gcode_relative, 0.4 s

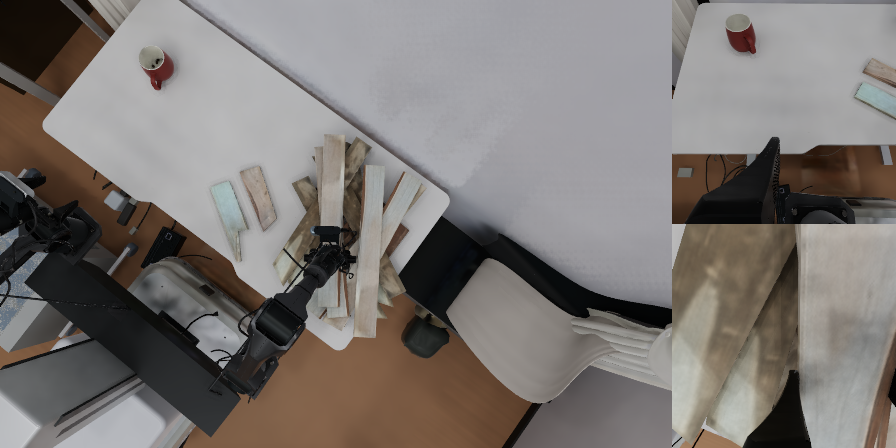R 353 -306 97, 0 1 -100, 56 -83 0, 65. L 93 313 352, 69 -3 -72, 1 -100 5, 95. Camera 356 -325 1443, 7 5 -100, 59 -81 0

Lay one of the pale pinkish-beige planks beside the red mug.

T1 G91 G1 X0.0 Y-0.2 Z2.5 A0.0 B0.3 C0.0 S23.8
T2 G91 G1 X54.4 Y-29.4 Z39.0 A-4.6 B9.9 C0.3 S94.3
